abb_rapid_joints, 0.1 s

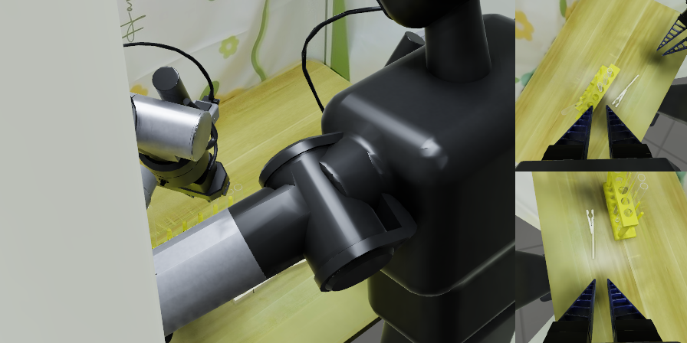R joints -12 -41 29 -142 -45 87 -110, 231 -76 117, 15 48 -87, 98 -21 5, 23. L joints -29 70 -20 -134 75 76 90, 321 161 205, 24 -40 -89, -86 -51 0, 27. Camera -439 667 1198, 54 -44 -72, -63 -77 0
T_ROB_R: MoveAbsJ [-11.9,-41.4,29.1,-141.7,-45.5,87.5,-109.8], vmax, fine, tool0;
T_ROB_R: g_MoveTo 23.5;
T_ROB_L: MoveAbsJ [-28.6,70.1,-19.8,-133.8,74.8,75.9,90.3], vmax, fine, tool0;
T_ROB_L: g_MoveTo 27.2;

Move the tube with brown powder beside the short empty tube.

Stop;
